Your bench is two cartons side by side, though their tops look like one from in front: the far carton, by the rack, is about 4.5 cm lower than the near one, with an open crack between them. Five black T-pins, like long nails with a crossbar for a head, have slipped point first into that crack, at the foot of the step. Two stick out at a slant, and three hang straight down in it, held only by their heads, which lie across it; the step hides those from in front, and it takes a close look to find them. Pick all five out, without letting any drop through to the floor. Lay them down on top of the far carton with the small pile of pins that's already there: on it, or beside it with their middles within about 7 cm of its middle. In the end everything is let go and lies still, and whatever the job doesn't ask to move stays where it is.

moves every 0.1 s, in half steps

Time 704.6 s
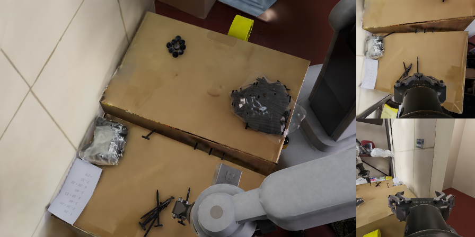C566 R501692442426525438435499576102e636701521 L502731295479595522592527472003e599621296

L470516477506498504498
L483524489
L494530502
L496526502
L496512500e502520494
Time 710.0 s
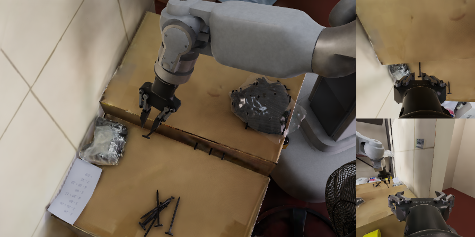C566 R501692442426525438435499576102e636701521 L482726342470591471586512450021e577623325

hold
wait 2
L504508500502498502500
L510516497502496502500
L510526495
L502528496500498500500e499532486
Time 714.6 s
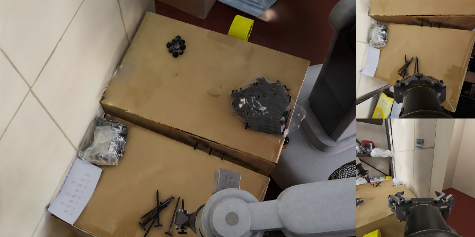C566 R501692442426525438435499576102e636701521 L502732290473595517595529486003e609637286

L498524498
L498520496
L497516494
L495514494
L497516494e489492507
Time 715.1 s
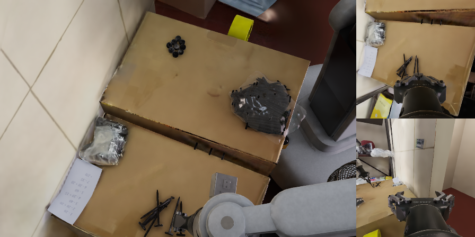C566 R501692442426525438435499576102e636701521 L501737290473595518595529486003e607639287

L497516494e489490509
L498510494
L500506496500500500514
L500504496500500500510
L500502496500498500508
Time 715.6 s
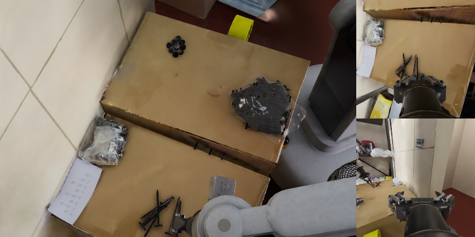C566 R501692442426525438435499576102e636701521 L500738289473595518595529486012e605638289

hold
hold
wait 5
L504468500503508492500
L506438500503514484500
L498438524503512486509
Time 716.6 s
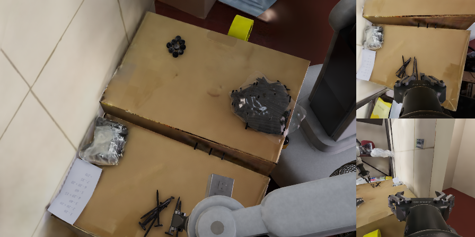C566 R501692442426525438435499576102e636701521 L502731291482596521596522481014e602636291

L502464550503510488509
L511486563503510488507
L508492569503510488500
L510498573503512488500e472480528
L510504577503512488500e469478532
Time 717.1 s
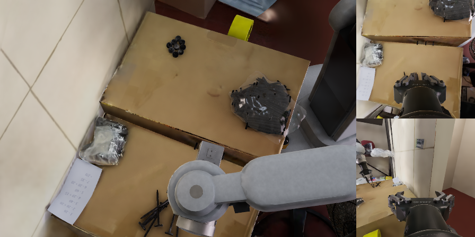C566 R501692442426525438435499576102e636701521 L504728307494597525595513473021e596633297

L508504545501508492500
L510506545501508492500
L513506557501508490500
L514506579503512488500
L510506555503508490500e475488530
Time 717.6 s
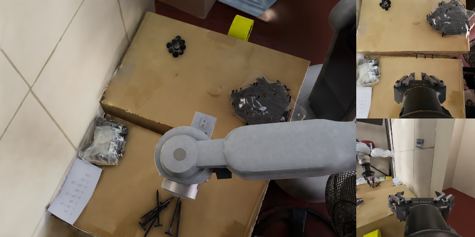C566 R501692442426525438435499576102e636701521 L507729322504596527594506466021e591631302

L508510547503506492500e475488530
L509514541501506492500
L510514547501508492500
L511514541500506494500
L508514529
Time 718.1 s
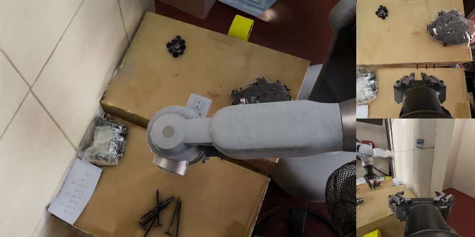C566 R501692442426525438435499576102e636701521 L509732332511595528592501462021e586631308

L506518523e493492511
L507518519e493490511
L507514511
L505510510
L505512510
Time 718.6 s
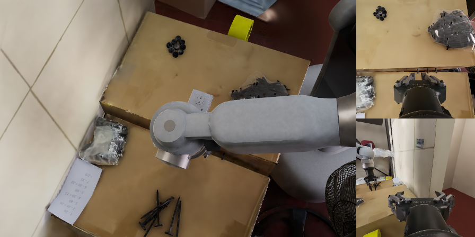C566 R501692442426525438435499576102e636701521 L510735336511595528592501462021e585630309

L505512508
L505514510
L505510506
L504506502
Le495494508
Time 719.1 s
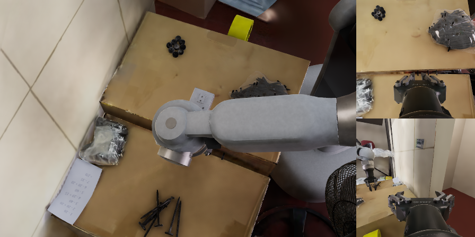C566 R501692442426525438435499576102e636701521 L511737338511595528592501462021e585630309

Le495494508
hold
hold
hold
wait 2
L502506504
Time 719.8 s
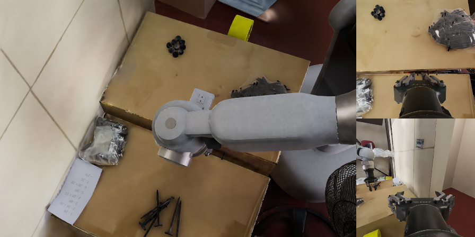C566 R501692442426525438435499576102e636701521 L511738337511595528592500462021e585629310

L502510506
L503512506
L504514504
L504514504
L502512502
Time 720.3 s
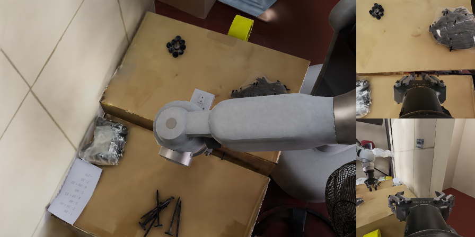C566 R501692442426525438435499576102e636701521 L511740339511595528592501462021e585630310

L502512502
L500514500
L500510500
L500512500
L500514500
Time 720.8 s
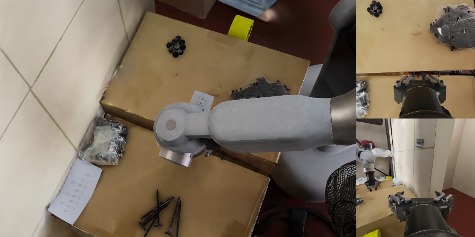C566 R501692442426525438435499576102e636701521 L511743339511595528592500462021e584631310

L502516500
L500516500
L500500500
hold
hold
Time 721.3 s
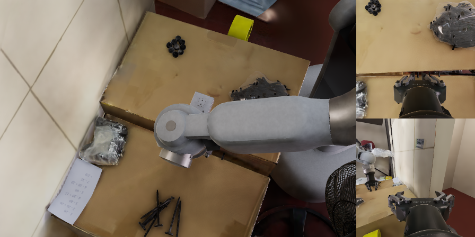C566 R501692442426525438435499576102e636701521 L512744339511595528592500461021e584632311

hold
L500502500500500500478
L500502500500500500478
L500500500500500500487
hold
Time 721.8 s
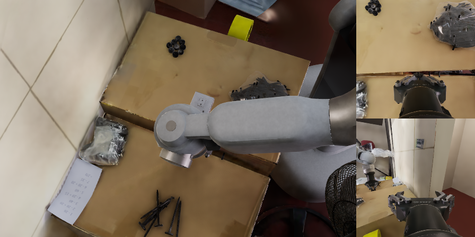C566 R501692442426525438435499576102e636701521 L512744339511595528592500461004e584631310

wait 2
L500476498
L500452498
L496420496
L494404496
L493404493
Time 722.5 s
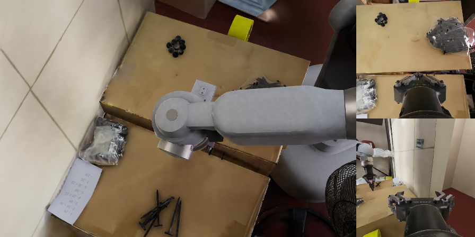C566 R501692442426525438435499576102e636701521 L512731338512595528592500461004e586625309

L493414491
L490438477487500507497
L483454464473500512497
L493476481481500507497e507452519
L502494502e499476514
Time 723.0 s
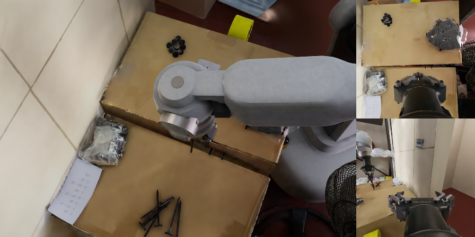C566 R501692442426525438435499576102e636701521 L509716333506598517592501462004e589613311

L504504498
hold
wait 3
L478498480487502507497
L457498462473504514497
L448496454469504515497
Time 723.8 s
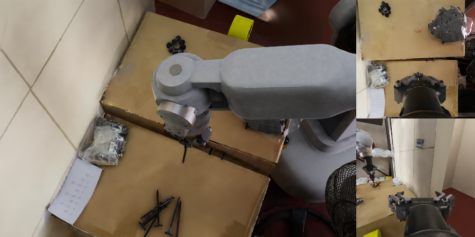C566 R501692442426525438435499576102e636701521 L504716328500600504592501460004e588611314

L448500452471504514497
L463502461479502508497
L461504463477502510497
L452508450471504514497
L470506469481502508497e492514503
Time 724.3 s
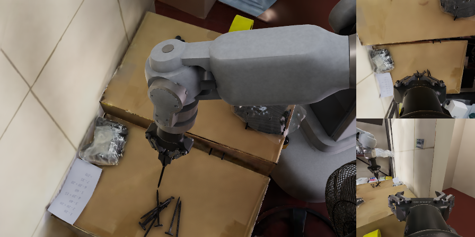C566 R501692442426525438435499576102e636701521 L493717318490598483590502457004e584610321

L470510469481502508497e492522499
L457514458475502514497
L453524458469504515497
L459528457467504515497
L471542462467504513497e481540508
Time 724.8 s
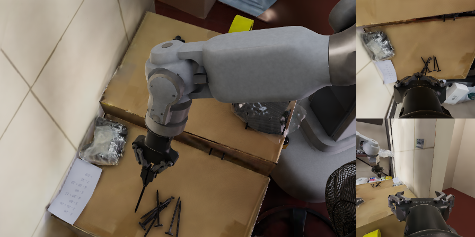C566 R501692442426525438435499576102e636701521 L481721306476588458589502454004e580615325

L481552468467506513497e484550503
L497542492485502507497
L504536504492502503497
L498530502492502505497
L505534506494502500497e497536490
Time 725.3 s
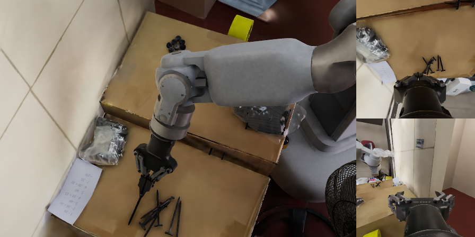C566 R501692442426525438435499576102e636701521 L480730304470579447587501451004e577623326

L505528506e499538482
L507528507
L507528507
L506520504
L506518504e503526486
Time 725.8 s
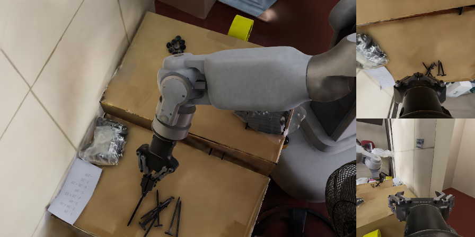C566 R501692442426525438435499576102e636701521 L481735305470579446588500452004e577628324

L504518504e503528484
L506522504
L506520502
L506518502
L504514502500500500514
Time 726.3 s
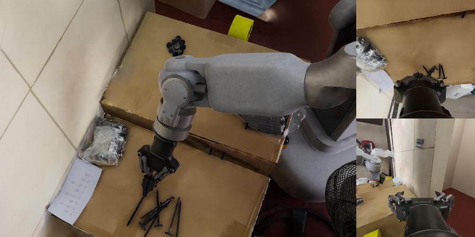C566 R501692442426525438435499576102e636701521 L481738306470579446588500452004e577633322

L504510502500500500510e503514492
L502504500500500500507e503512492
hold
hold
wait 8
L502482504515498493500
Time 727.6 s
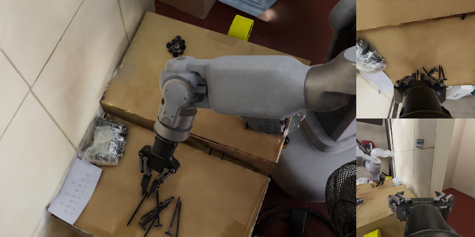C566 R501692442426525438435499576102e636701521 L482739306471581448588500452012e578634320

L503464508529498486500
L506442504533494487509
L515444511533494485509
L536468527535496485507
L552484532535496485500
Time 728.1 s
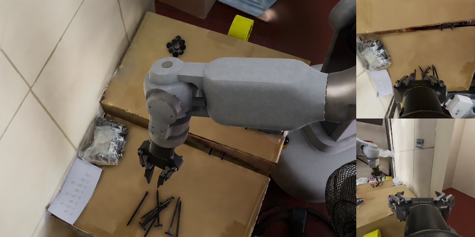C566 R501692442426525438435499576102e636701521 L488729311486596474589501455021e582629314

L538498521521498490500
L536502527521500492500
L553504540529498486500
L539502519519498490500
L538502525521498490500
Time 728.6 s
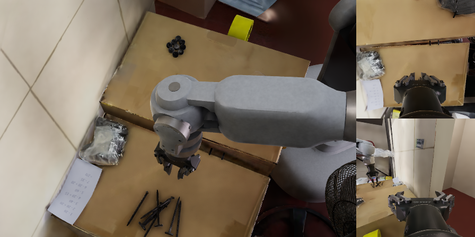C566 R501692442426525438435499576102e636701521 L498729315495599491591501458021e587629307

L555506541531498486500
L541504519521498492500e515490483
L540506523521498490500e511488489
L553502536527500486500
L541504517519498490500
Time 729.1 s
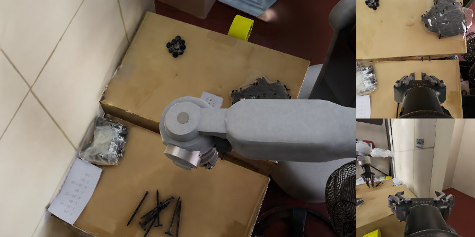C566 R501692442426525438435499576102e636701521 L511730324506598516592501460021e592629302

L531512519515498491500
L529514536517500493500e502498498
L532518527517498493500e504494496
L521510510508500495500
L509512511
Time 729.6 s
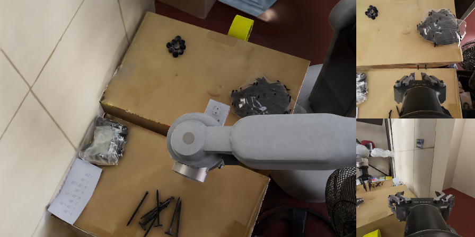C566 R501692442426525438435499576102e636701521 L517733329511596527592500461021e593630300

L507516515
L509520517
L509518515e493484509
L507514513e493482511
L505512508
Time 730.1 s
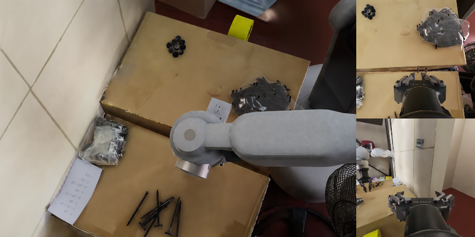C566 R501692442426525438435499576102e636701521 L519737332511595528592500461021e592628301

L505512512
L507514513
L505510508
L504506504e496492506
Le496492506
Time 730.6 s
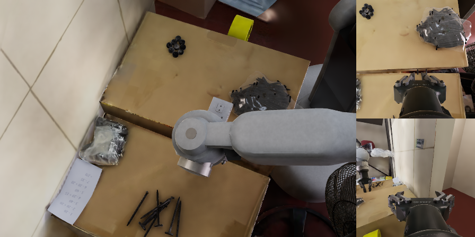C566 R501692442426525438435499576102e636701521 L520738333511595528592500461021e592628301

hold
L500500504
L500500504
hold
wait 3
L502510506
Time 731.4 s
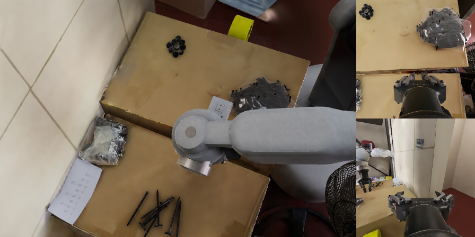C566 R501692442426525438435499576102e636701521 L519739334511595528592501461021e592628302

L505520512
L505524510
L504524502
L500516498
L502512498
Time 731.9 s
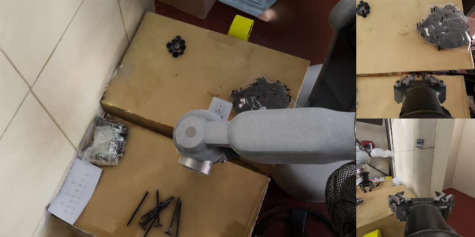C566 R501692442426525438435499576102e636701521 L520743335511595528592500461021e591629302

L500506498500500500478
L500504498498500500478e498494506
L500502498498500500487e498492506
hold
hold
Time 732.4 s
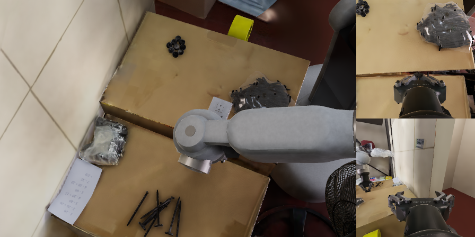C566 R501692442426525438435499576102e636701521 L520743336511596527592500460004e590629303

hold
L500476496
L500452496
L494420496
L494404496
L495406494
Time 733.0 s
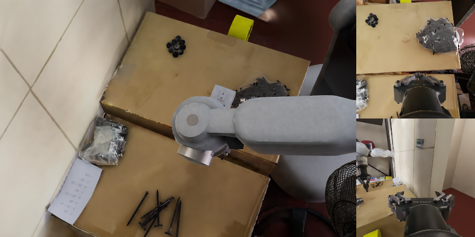C566 R501692442426525438435499576102e636701521 L520730335512596527592500460004e593622302

L495416492e513446509
L492438479487498507497e512436519
L485456463471500512497
L495480482481502507497
L502496500
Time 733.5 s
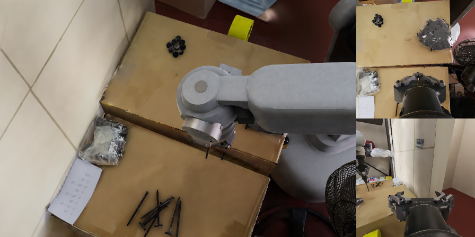C566 R501692442426525438435499576102e636701521 L518715330506599516592501460004e596609306

L504504498
hold
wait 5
L471500488485500507497
L442498475473502514497
L457494490481504510497
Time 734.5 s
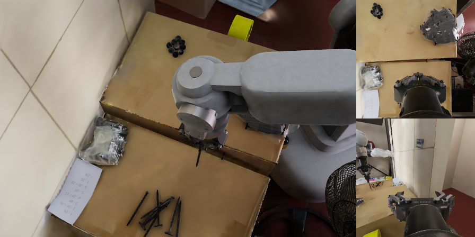C566 R501692442426525438435499576102e636701521 L512716327501600505591501460004e593607310

L457494484483502509497
L442498471477502510497
L441498481479504510497
L444502477477502510497
L437506467473502514497
